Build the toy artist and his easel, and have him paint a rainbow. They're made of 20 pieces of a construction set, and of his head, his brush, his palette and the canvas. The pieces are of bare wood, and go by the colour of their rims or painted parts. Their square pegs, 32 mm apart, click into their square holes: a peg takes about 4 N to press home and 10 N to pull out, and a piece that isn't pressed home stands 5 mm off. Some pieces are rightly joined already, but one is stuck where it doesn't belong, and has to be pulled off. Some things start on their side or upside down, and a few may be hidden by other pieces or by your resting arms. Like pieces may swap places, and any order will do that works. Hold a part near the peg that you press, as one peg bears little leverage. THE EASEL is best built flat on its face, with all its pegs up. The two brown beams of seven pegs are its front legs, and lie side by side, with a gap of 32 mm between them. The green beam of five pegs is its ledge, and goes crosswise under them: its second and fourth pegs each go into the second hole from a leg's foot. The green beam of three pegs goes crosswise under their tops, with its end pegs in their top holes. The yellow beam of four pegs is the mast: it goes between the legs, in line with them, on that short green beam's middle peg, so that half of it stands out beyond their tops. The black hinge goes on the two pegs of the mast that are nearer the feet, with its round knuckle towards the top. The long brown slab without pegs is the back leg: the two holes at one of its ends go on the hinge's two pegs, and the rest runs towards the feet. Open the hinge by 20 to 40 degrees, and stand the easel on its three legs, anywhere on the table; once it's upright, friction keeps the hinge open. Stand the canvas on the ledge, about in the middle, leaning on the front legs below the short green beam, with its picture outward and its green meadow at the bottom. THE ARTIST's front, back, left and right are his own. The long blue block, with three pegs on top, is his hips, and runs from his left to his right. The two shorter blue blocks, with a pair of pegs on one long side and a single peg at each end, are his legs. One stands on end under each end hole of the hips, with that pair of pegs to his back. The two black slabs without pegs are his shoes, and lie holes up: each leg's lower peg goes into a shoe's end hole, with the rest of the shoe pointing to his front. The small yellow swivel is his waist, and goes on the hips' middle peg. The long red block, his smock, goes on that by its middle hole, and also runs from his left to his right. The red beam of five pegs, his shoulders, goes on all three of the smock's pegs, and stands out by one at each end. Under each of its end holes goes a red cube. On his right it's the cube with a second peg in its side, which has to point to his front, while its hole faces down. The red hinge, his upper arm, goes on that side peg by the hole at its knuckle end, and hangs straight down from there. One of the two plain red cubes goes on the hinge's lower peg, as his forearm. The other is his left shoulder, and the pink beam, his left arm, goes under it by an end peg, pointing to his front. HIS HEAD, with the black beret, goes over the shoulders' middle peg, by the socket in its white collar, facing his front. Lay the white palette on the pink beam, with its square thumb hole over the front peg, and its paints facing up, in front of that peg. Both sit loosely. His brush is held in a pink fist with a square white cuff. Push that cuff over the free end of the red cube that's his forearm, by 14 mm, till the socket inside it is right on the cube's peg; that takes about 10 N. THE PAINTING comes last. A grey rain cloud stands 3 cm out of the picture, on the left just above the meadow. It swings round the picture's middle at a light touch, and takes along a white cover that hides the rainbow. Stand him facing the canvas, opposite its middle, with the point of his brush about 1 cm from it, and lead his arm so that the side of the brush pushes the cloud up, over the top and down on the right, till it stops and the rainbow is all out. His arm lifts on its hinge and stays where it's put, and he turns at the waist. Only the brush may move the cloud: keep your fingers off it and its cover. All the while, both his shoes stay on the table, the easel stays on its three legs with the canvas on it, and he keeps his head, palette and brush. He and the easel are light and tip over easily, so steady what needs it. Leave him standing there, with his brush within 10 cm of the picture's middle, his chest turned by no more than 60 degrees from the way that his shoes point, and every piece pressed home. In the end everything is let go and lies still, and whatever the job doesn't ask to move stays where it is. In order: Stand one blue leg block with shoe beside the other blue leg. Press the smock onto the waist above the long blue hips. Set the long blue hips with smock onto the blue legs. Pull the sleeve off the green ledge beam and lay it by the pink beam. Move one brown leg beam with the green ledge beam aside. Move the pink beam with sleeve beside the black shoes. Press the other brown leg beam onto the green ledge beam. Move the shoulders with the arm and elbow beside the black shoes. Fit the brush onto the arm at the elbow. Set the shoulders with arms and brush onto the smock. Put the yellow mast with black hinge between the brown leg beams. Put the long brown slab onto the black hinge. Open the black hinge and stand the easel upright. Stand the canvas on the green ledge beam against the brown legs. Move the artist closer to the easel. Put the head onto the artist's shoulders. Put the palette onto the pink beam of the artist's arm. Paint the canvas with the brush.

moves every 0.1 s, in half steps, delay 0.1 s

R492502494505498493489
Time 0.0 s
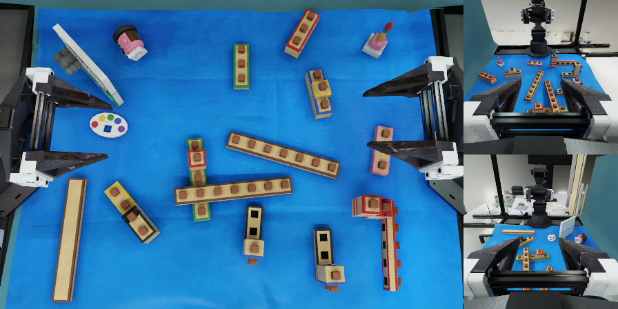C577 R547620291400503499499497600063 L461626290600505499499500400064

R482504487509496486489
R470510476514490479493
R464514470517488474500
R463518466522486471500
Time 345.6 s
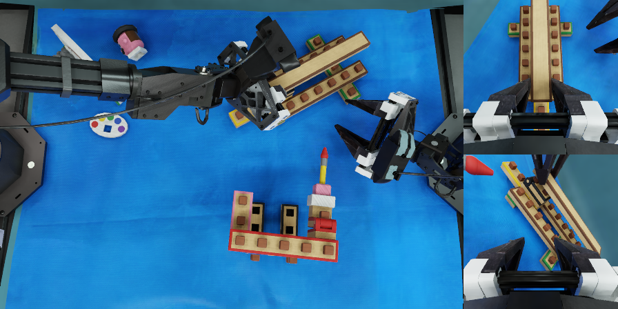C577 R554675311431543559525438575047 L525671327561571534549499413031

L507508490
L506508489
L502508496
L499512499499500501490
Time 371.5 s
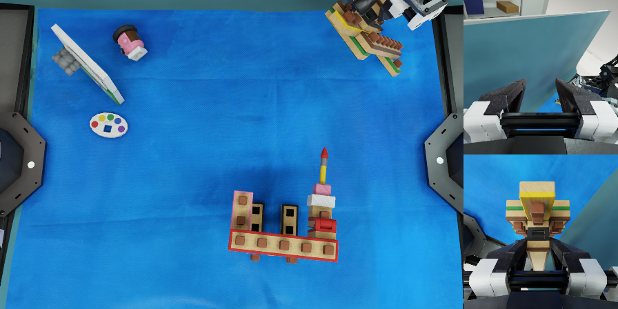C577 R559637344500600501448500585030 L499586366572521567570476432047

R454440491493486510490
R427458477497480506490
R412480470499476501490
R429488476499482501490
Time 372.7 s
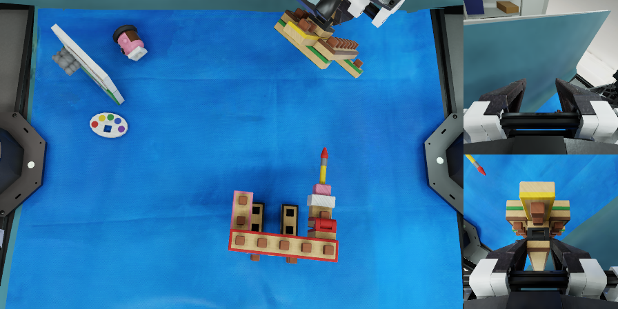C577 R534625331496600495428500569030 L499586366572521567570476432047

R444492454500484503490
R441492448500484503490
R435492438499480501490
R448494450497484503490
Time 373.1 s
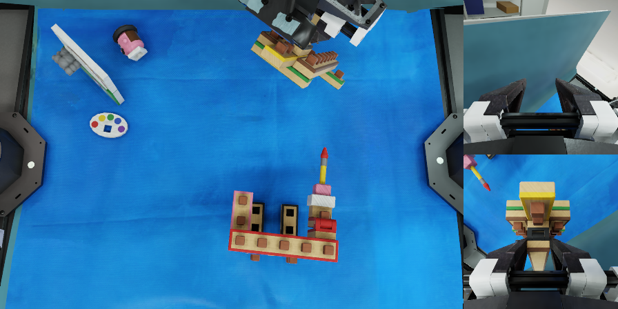C577 R525624323496600495421500562030 L499586366572521567570476432047

R453494446497484503490
R450494440498484504490
R443494427500480503490
R456494440500484503490
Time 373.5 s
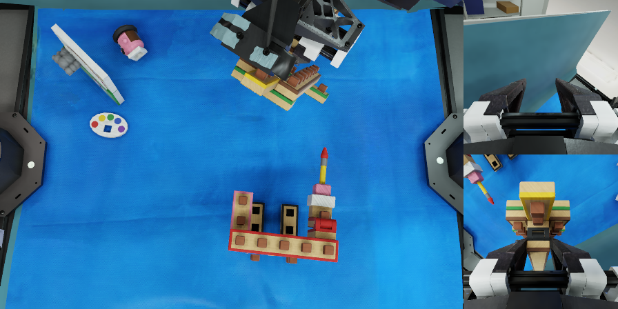C577 R518623315497600494416501554030 L499586366572520567570476432047

R460496439499486501490
R460496436499486501490
R459498429500482503490
R466496434498484504490
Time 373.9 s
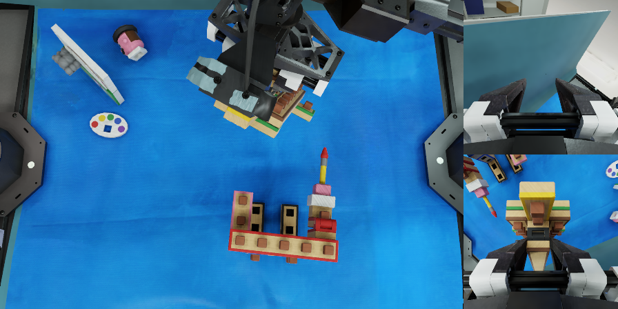C577 R512623305498600493412501547030 L499586366572520567570476432047

R471504445500486503490
R476510459500490503490
R477510464500492503490
R479508465498492504490
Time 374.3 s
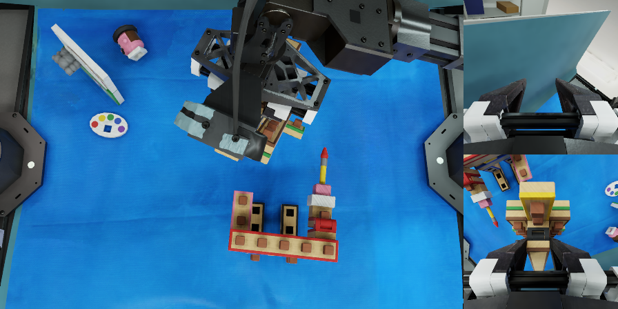C577 R508625296498600493409501541030 L499586366572520567570476432047

R481508471500494503490
R484502480
R489504488
R490506495
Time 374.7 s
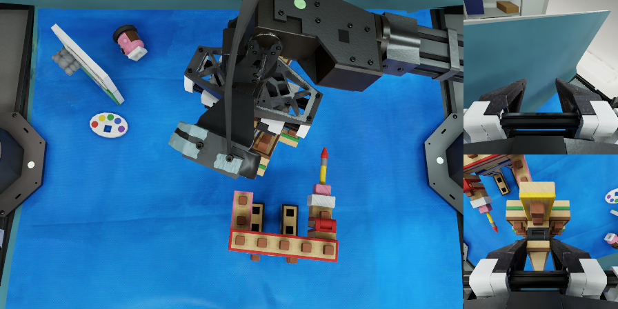C577 R507627293499600494408501539030 L499586366572520567570476432047

R493510498
R497514500
R497512503
R499504499
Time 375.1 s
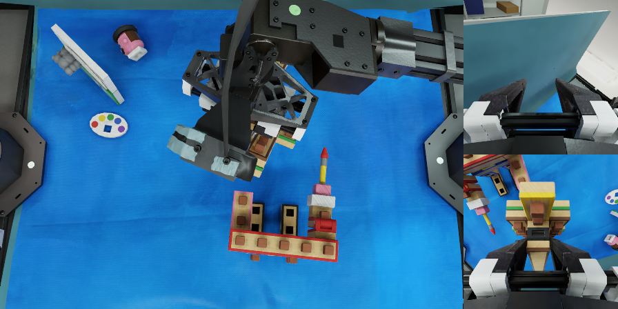C577 R506630293499600494408501539031 L499586366572520567570476432047

R499494499
R497492500
R499490499
R499490501
R499492499
R499492499
R499490499
R499490499
R499490499
R499492499
R499488499
R499488499
R499490499
R499492499
R497490497
R499490499
R499488499
R499490499
R499488499
R497490500
R497490500
R499488499
R499490499
R499490499
R499488499
R499490499
R497498497493500507490
R497506494487500509490
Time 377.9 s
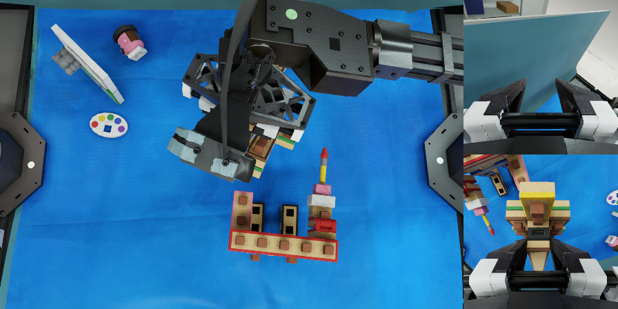C577 R506631293499600493408502538031 L499586366572520567570476432047

R496508493478500515490
R493508493475500517490
R495498494481500515490
R495498494482500513490
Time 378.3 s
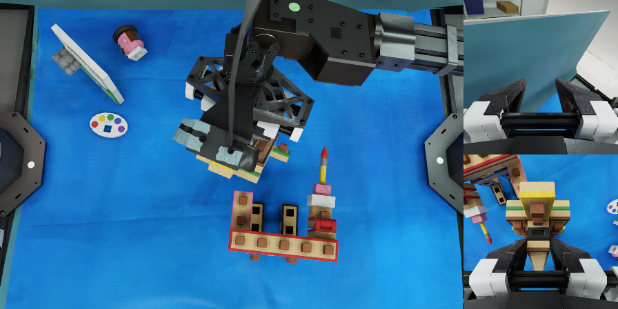C577 R505635293494598482408501539031 L499586366572520567570476432047

R495496491482500513490
R495498494481502515490
R496496496485500514490
R496494496487500512490
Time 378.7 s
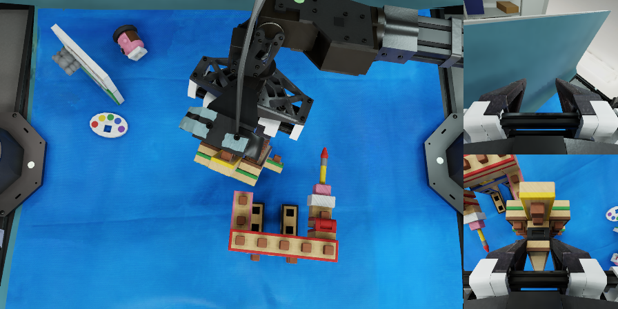C577 R505638292489596473408501539031 L499586366572520567570476432047

R497492494491500508490
R495492494494500505490
R497492497
R496490496
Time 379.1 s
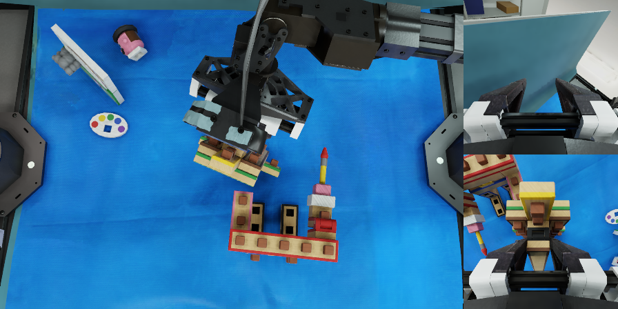C577 R505639292487595470408500539031 L499586366572520567570476432047

R496490496
R496490496
R496490496
R496490496
R496490496
R497490497
R497490494
R497492497
R497492497
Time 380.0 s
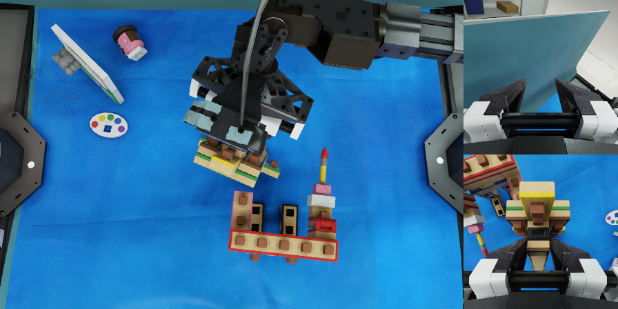C577 R505639292487594469408500539031 L499586366572520567570476432047

R496490498
R499492499
R497492497
R496492498
R497492497
R497492497
R497494500
R497498500497500506490
R497510503499500501490
R498520504500500497490
R498518504
R497512503504500496490
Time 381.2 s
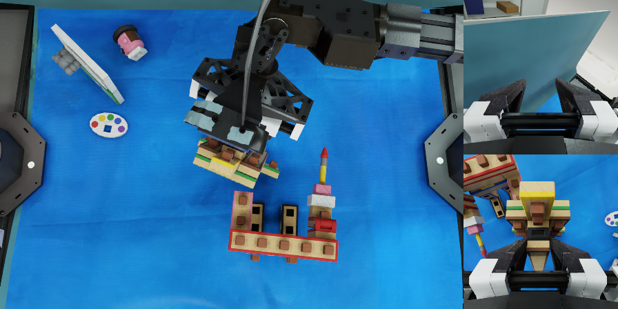C577 R505639291486594469408500539031 L499586366572520567570476432047

R496506501509500495490
R497504506513500493490
R497504508513500493490
R498506510513500493490
R497504511513502493490
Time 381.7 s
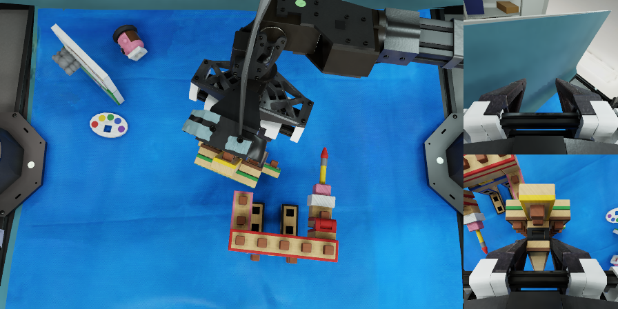C577 R505639292489596475408500538031 L499586366572520567570476432047

R498506510513502493490
R498506510513500493490
R497504511513500493490
R497506511514500492490
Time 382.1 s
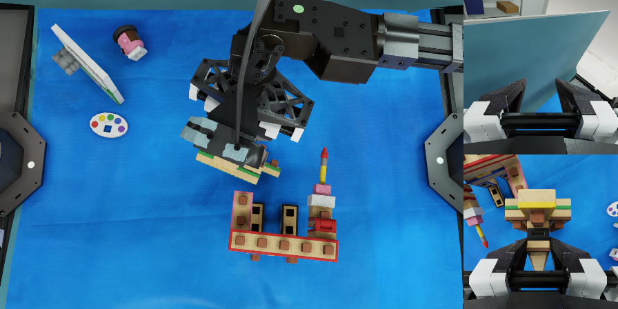C577 R506638293492598482408500538031 L499586366572520567570476432047

R498504513514502495490
R502502514514502495490
R500502511510502496490
R498502510506502497490
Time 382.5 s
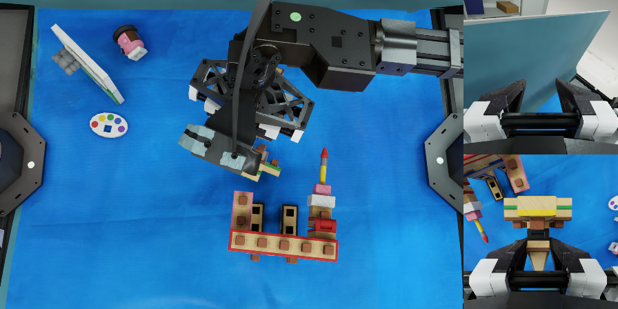C577 R506638294495599488408500538031 L499586366572520567570476432047

R497506506
R496504504
R496506504
R494504503
R494506503
R494506503
R494504503
R494506503
R494506503
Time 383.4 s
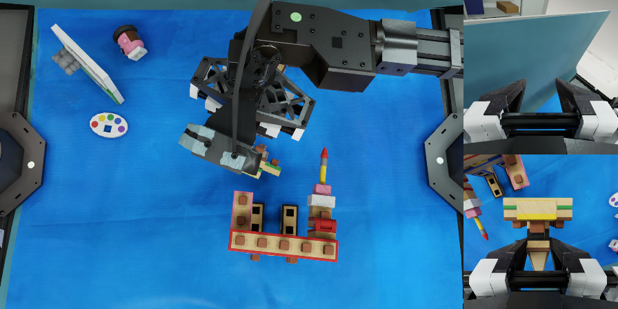C577 R507638295495599490408500539031 L499586366572520567570476432047

R494504503
R496506501
R496506501
R505498514494500505490
R513492526485500511490
R524492549474500516490
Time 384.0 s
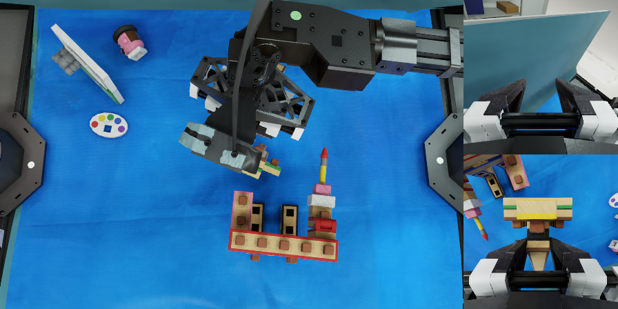C577 R507638296495599488408500538031 L499586366572520567570476432047

R530494565467502517490
R531502569464502517490
R530504568464502517490
R526514555467502511490
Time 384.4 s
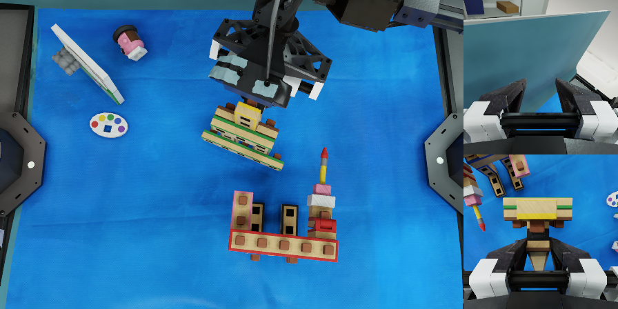C577 R512638307486594469408499538031 L499586366572520567570476432047

R522520545470502509490
R515516522481500504490
R512514516484500504490
R509516519483500505490
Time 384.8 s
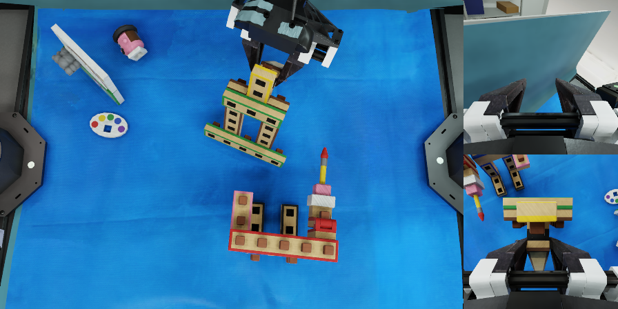C577 R516640315480588456408499539031 L499586366572520567570476432047

R508516514484500504490
R508516517484502504490
R507514513484498504490
R507514513486500502490
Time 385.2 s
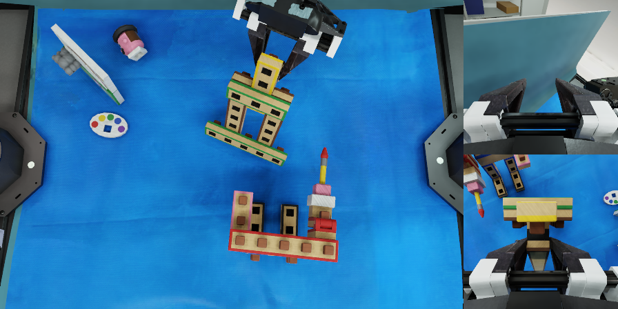C577 R517641319477584450408498539031 L499586366572520567570476432047

R505512509487500501490
R505512506489500502490
R505512509489500502490
R504512507489500502490
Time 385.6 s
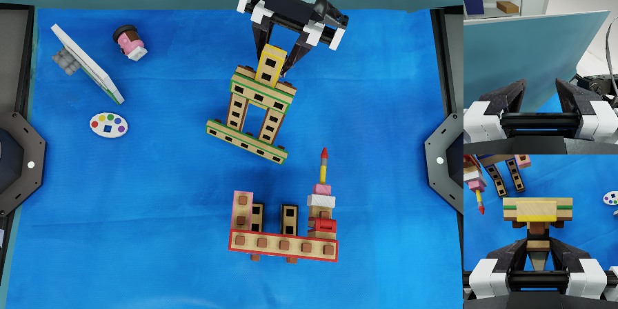C577 R518642321476581446408499539031 L499586366572520567570476432047

R501506501493500501490
R500502497
R499502496497500500522
R499500496499500501522
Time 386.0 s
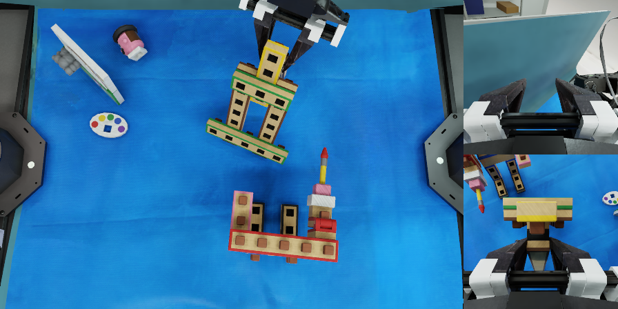C577 R519643322475579444408499540032 L499586366572520567570476432047

R499502496499500501519
hold
R499502496
R500500494
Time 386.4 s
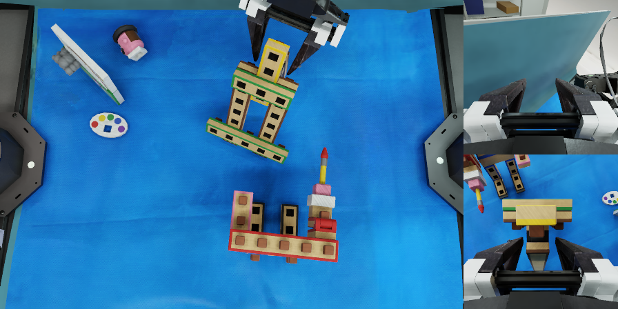C577 R519643322475579445408499540052 L499586366572520567570476432047

R500500494
hold
R500500494
R500500494
R500498494
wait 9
R497504506 L490496501507502499500
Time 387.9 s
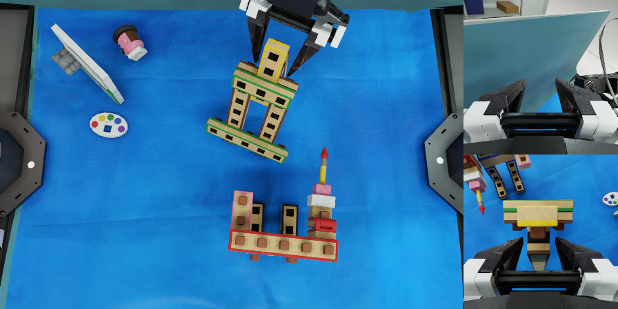C577 R519643322475579444408499540052 L499586366572520567570476432047

R495504510501502499500 L482490501513504499500
R498496513 L463468501526504498500
R501486518 L450450502533504497500
R502484517 L463462501523504498500
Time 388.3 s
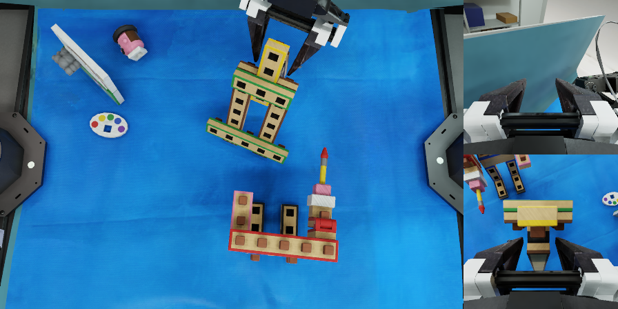C577 R519642322475579444408499540052 L496582366574512567568483428047

R507480526 L461462496526504498500
R510470534 L457460488530506500500
R506474530 L468472492523504501500
R505468526 L464474490524506502500
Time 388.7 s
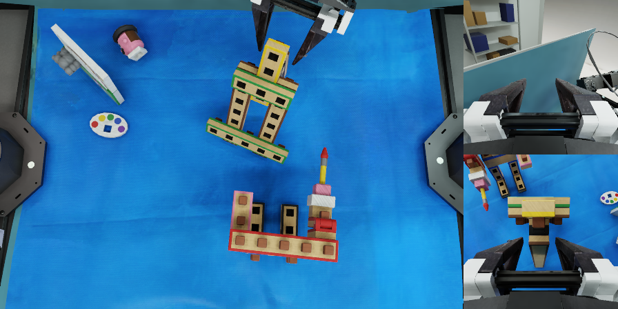C577 R520638325475579444408499540052 L488572365576499565565493424047

R503458524 L460474483531508504500
R511440512501500501500 L454470477534508504500
R517432501503500503500 L457478474530508505500
R519432494504502504500 L468490477525506507500
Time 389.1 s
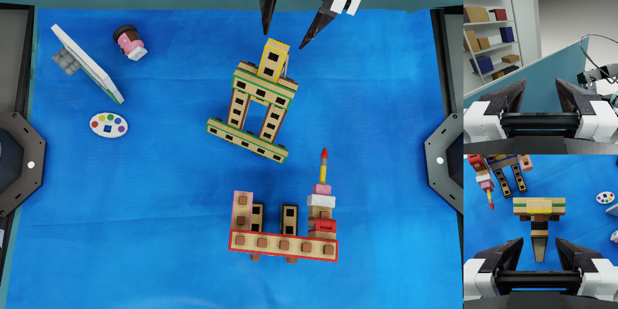C577 R522631328475579444408499539052 L481564361579487560561509422047

R531442477507502507500 L471498475525506509500
R545456466509502510500 L469498472526508511500
R542472466508502509500 L475502476521508511500
R545480466507500507500 L474510472524508514500
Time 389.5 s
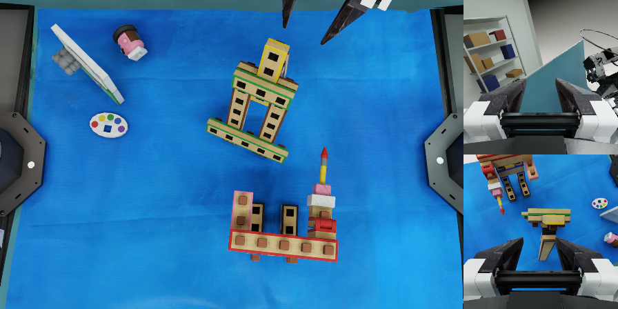C577 R528620323470580448409492540052 L474560354582479553557524422047

R547486462507500507500 L473518465528508518500
R541490471505500506500 L472522461529510520500
R526498481 L476532462529512522500
R512506492 L483546470527512527500
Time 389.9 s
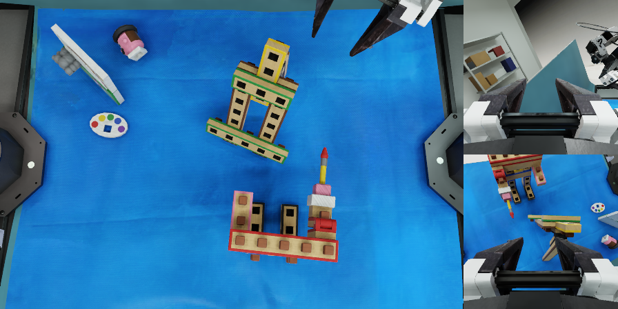C577 R536616317466580451409485539052 L469559346587477544549544425047

R503510500 L487554471524512529500
R498508504 L492564477521510532500
R498508504 L495570483518510535500
R497508506 L498578489514510536485
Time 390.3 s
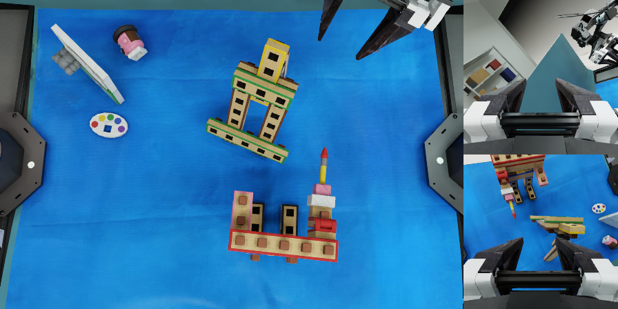C577 R538616316466580451409485539052 L465564338593484533535565432047

R497510503 L497584497510510537485
R497510503 L498592504506510538491
R497508503 L498596510504510540500
R497508506 L496600517500508541500
